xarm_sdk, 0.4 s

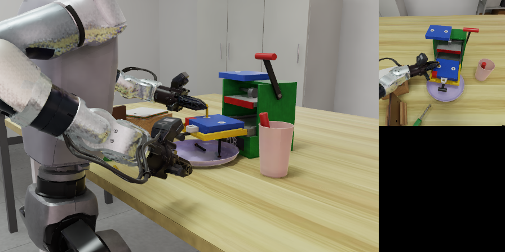R 121 -174 66, 84 24 -50, -27 96 0, 21. L 371 59 121, 53 -82 -22, 84 53 2, 6. Camera -265 -676 291, 61 76 -22, 78 -62 0
right.set_servo_cartesian([120.9, -173.9, 66.0, -179.9, 60.2, -164.1])
right.set_gripper_position(209)
left.set_servo_cartesian([371.0, 58.7, 120.7, 173.9, 77.4, 116.4])
left.set_gripper_position(61)

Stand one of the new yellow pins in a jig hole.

right.set_servo_cartesian([120.9, -174.1, 65.9, -179.9, 60.2, -164.1])
right.set_gripper_position(198)
left.set_servo_cartesian([371.0, 58.6, 119.9, 174.1, 77.3, 116.6])
left.set_gripper_position(0)
